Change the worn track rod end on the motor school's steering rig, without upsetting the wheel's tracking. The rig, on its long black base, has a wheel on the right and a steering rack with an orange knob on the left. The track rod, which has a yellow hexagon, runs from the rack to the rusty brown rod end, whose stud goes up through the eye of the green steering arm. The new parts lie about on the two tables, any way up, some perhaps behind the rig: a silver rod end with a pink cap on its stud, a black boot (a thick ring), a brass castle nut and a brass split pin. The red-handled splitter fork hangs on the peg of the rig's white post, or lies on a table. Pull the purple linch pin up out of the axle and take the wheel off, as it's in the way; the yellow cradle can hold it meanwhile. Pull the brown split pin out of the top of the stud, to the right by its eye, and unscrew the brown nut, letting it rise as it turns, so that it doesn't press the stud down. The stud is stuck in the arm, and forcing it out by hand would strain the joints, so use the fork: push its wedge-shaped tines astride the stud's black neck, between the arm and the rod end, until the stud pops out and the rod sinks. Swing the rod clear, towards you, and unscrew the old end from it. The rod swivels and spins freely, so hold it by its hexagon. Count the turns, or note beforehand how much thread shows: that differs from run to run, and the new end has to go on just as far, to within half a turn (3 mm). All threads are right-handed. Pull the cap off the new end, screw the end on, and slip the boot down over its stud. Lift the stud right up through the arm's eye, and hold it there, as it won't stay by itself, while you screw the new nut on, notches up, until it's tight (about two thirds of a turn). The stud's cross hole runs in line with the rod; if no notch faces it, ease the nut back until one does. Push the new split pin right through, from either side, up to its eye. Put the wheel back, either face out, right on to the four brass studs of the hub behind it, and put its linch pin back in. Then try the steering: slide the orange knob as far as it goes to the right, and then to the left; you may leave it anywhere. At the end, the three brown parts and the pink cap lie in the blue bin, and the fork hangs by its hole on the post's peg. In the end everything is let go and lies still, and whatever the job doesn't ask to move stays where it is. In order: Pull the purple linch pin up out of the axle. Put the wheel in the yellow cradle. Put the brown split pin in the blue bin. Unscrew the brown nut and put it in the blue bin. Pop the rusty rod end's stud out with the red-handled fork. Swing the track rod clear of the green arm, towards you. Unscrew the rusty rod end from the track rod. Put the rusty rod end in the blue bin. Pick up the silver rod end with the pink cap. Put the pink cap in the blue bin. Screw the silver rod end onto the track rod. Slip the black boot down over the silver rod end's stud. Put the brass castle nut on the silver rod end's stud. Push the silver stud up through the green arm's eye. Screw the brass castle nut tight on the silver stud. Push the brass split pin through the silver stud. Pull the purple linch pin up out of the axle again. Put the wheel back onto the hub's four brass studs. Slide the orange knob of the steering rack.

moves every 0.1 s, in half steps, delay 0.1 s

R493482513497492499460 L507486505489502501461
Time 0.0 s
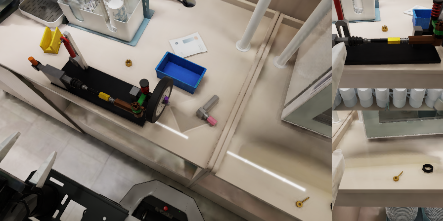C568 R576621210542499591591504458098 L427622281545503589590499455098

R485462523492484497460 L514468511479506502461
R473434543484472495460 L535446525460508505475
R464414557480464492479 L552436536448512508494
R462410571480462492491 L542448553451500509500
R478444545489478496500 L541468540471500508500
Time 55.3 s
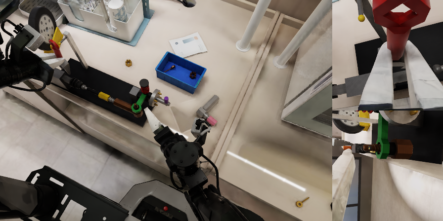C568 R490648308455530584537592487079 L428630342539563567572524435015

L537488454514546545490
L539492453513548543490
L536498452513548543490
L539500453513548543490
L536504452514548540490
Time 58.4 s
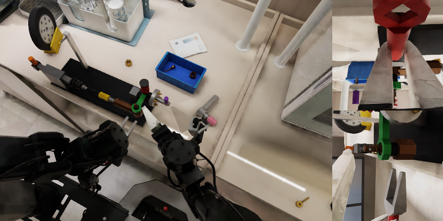C568 R490649308455530584537592486079 L467654291522587545411499545015

L499498503
L501494506503500496490
L505492511504502495490
L507490514506502495490
L504492512505500497490
L500494509
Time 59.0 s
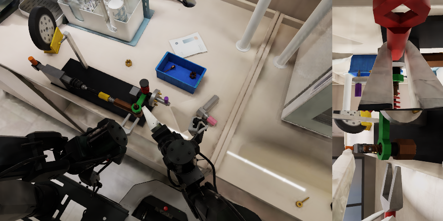C568 R490649308455530584537592486079 L469652293525584548411500546015

L500498504
hold
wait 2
L505502511501498497490
L511502521
L514502529
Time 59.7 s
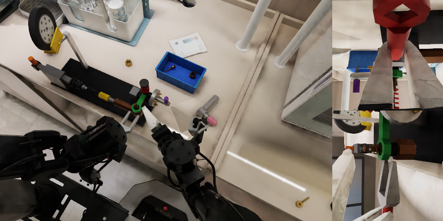C568 R490649308455530584537592486079 L470651295526583549411501546015

L516502532
L518500531
L514500529
L515498526
L514498524
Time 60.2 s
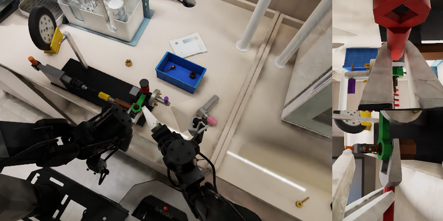C568 R490649308455530584537592486079 L472652301526584548411501546015

L516498528
L515498530
L514496522
L509494513
L500496496
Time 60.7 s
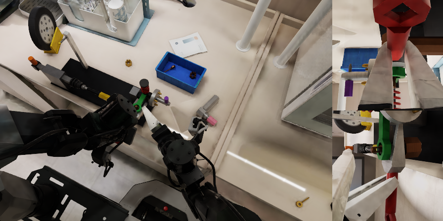C568 R490649308455530584537592486079 L474653305525584547411500546015

L493496481
L485496470
L482496464
L479498455
L475500446
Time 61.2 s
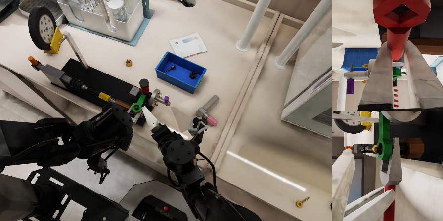C568 R490649308455530584537592486079 L471652299525583549411501545015

L476502452
L481502463
L492502479
L498500492
hold
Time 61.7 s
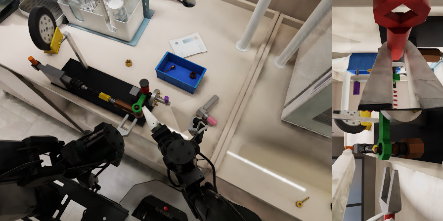C568 R490649308455530584537592486079 L468652291526583549411501546015

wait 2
L504500503
L511496508498498501490
L516496519
L522496529
L519500533
L520500535
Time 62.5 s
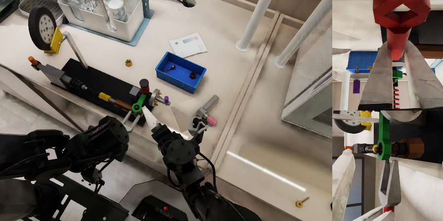C568 R490649308455530584537592486079 L471651295525584548411500545015

L518500531
L515500530
L514500527
L514500527
L515498526
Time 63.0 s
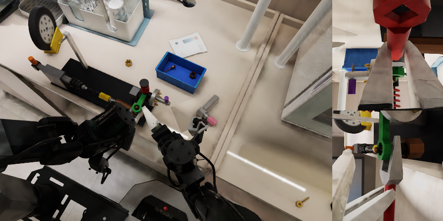C568 R490649308455530584537592486079 L474652302524584548411500545015

L515498526
L511498517
L507498510
L499498494
L495496480
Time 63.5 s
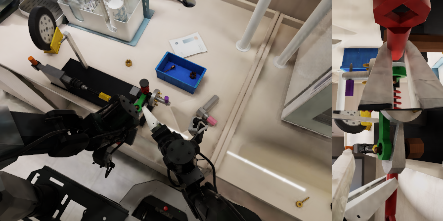C568 R490649308455530584537592486079 L475652304524585548411500545015

L488498468
L485498463
L478500453
L475500446
L477500451
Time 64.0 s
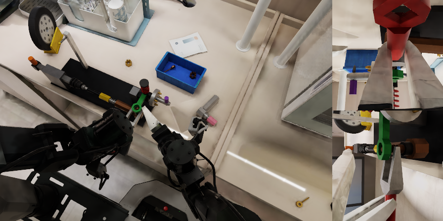C568 R490649308455530584537592486079 L471652295525584549410501544015

L483500462
L492500479
L497500490
hold
hold
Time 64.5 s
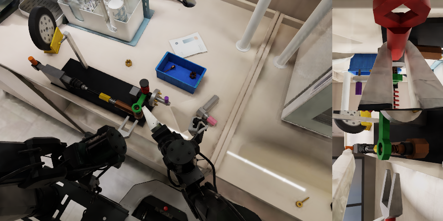C568 R490649308455530584537592486079 L468652290525584548411501545015

hold
L501500506
L504500512
L510498520
L514498529497500499490
L517498534
L517498538
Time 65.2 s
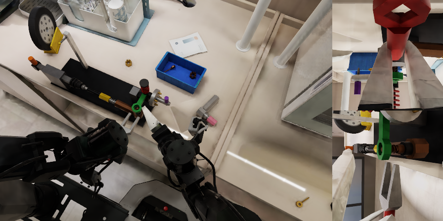C568 R490649308455530584537592486079 L470652294525584548411501545015

L518498536
L518500531
L516500528
L515500526
L513500525
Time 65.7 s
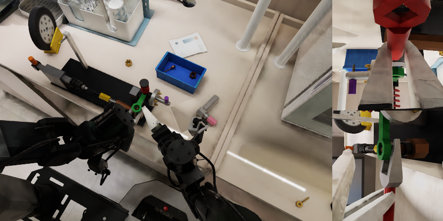C568 R490649308455530584537592486079 L473652301525585547411501545015

L513500525
L513500525
L514498524
L509498513
L506496504
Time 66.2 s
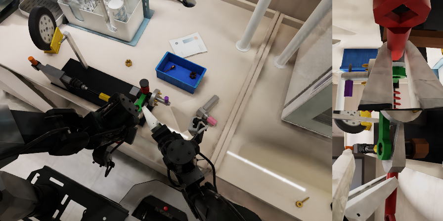C568 R490649308455530584537592486079 L475653305524585547411501545015

L495498487
L489498474
L485496465
L485498463
L479500455
